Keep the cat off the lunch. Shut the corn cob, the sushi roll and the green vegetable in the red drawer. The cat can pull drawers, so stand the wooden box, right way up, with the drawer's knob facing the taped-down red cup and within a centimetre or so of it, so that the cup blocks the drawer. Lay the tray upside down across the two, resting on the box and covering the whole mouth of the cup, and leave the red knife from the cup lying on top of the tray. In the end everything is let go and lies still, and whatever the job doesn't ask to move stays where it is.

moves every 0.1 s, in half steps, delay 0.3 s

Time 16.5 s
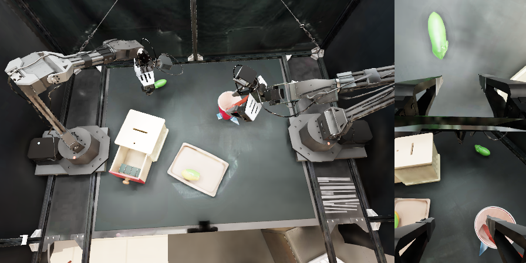C568 R524677347432570523461492408067 L442716387498600494463505593055

L509492527507496497500
L509492527507496497500
L509492527507496497500
L510490525507496497500
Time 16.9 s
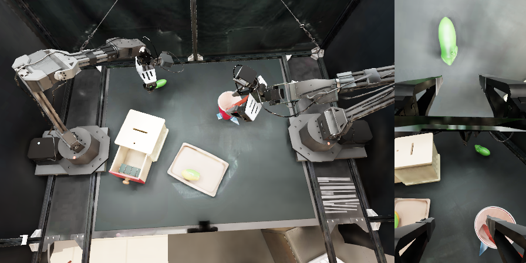C568 R524677347432570523461492408067 L443718391497600495461504592055

L510488521507496497500
L510484518505498496500
L507484514505498496500
L507482512
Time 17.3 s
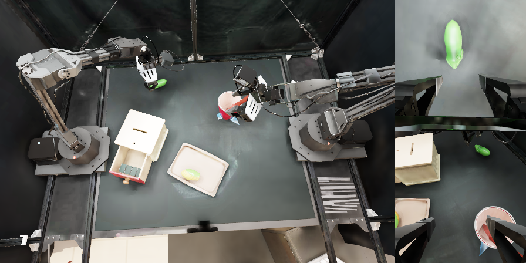C568 R524677347432570523461492408067 L443720393497600496459503591055

L508482510505500496500
L510482511505500496500
L510482511505500496500
L507486507
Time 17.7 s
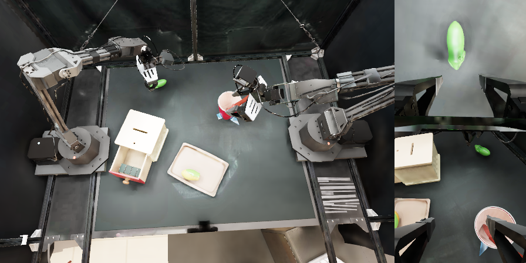C568 R524677347432570523461492408067 L443720394497600496458503591055

L505488503
L503490502
L503490502
L503492502
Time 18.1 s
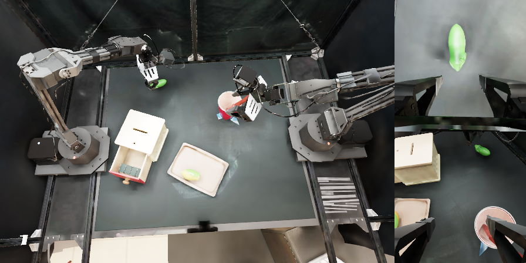C568 R524677347432570523461492408067 L443719395498600497458502591055

L502496501
hold
hold
hold
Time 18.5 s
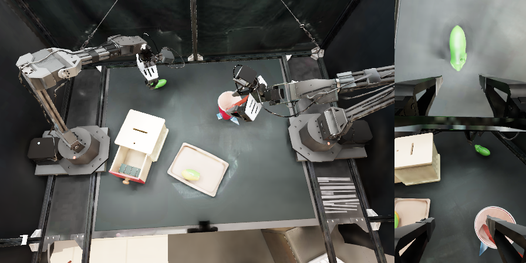C568 R524677347432570523461492408067 L444718395498600498458502591055

L521518509
L543538518
L546548518
L531556508
L515560503
L506554499
